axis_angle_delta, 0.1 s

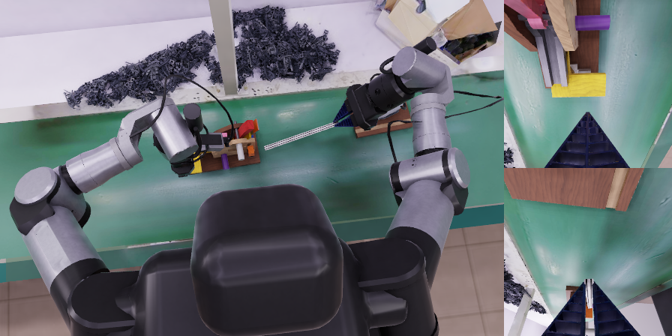R 397 -287 85, -7 46 -88, -98 -22 -3, 11. L 333 144 104, -1 2 -100, -100 -6 1, 0. Camera 82 -11 1159, 20 -2 -98, -11 -99 0

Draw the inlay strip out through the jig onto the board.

right position: 0.2 -0.2 0.9; rotation: -0.26 -0.21 0.94 13.8; gripper: 0.0
left position: -0.5 1.6 2.3; rotation: -0.12 -0.88 0.47 0.1
